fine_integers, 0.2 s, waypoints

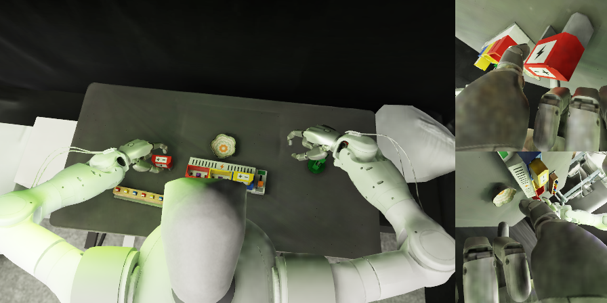R 423 -263 190, -10 57 -82, -99 -17 1, 33, tips -51 -70 199, -49 -110 198, -29 -73 101, -9 -77 96, 10 -85 87. L 418 195 71, -6 -50 -87, 99 -12 0, 55, tips -51 65 198, -50 130 198, -23 80 98, -2 81 92, 15 86 84. Camera 33 -36 1199, 35 -1 -94, 1 -100 1
42345,-26343,18992,-20399,17289,6547,3256,-5133,-6987,19942,-4873,-10960,19821,-2904,-7330,10076,-895,-7663,9603,1045,-8463,8709,41793,19508,7069,20485,18216,-5438,5476,-5103,6455,19846,-5032,12979,19770,-2314,8014,9820,-225,8114,9246,1493,8581,8393

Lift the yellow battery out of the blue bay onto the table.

42357,-26359,18983,-20387,17292,6538,3437,-5103,-7059,19920,-4843,-10885,19798,-2904,-7330,10075,-895,-7663,9603,1045,-8463,8709,41919,20512,9050,20485,18216,-5437,5726,-5087,6492,19842,-5017,12937,19766,-2314,8014,9821,-225,8114,9246,1493,8581,8393
